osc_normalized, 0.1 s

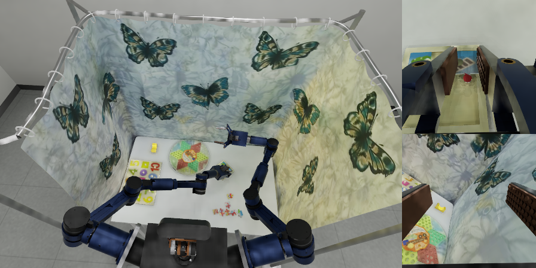R 586 -105 325, 11 99 -1, 75 -7 66, 75. L 507 -217 34, 47 -54 -69, -76 -65 0, 21. Camera -146 -44 1390, 57 2 -82, 6 -100 2

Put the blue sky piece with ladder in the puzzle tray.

[0.000, 0.000, 0.000, 0.000, 0.000, 0.000, -1.00, 0.008, 0.002, 0.000, -0.001, 0.002, 0.015, 0.52]
